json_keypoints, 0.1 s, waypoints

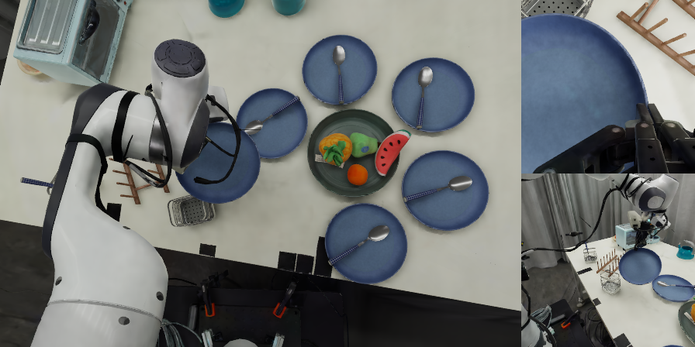R 599 92 224, -11 38 -92, 58 77 25, 4. Camera 421 -205 926, 13 15 -98, -2 -99 -15
{"arm": {"points": [612.4, 47.2, 334.5, 591.9, 82.8, 221.1, 606.1, 101.6, 227.1]}}

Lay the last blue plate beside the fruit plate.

{"arm": {"points": [605.7, 34.9, 334.3, 579.1, 68.3, 221.7, 591.3, 84.3, 225.4]}}
